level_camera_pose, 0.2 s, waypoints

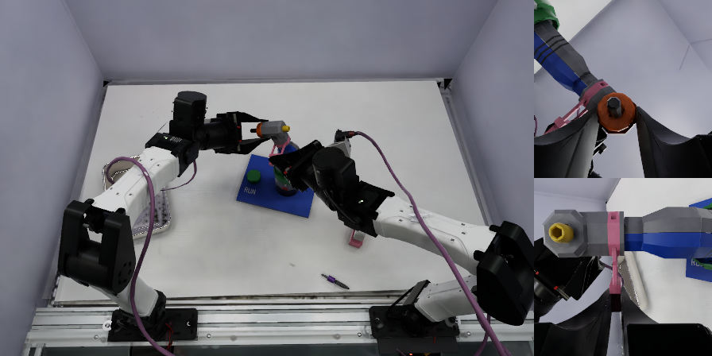R 30 739 471, -47 33 82, 43 90 -12, 10. L -9 720 539, 76 44 48, -9 -65 75, 38. Camera 969, 0 87 50, 100 -1 0
R507685368453533582543590488010 L498680385576544548491435575038

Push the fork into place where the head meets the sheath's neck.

R508685370453533582543590489000 L498680385576544548491435575000
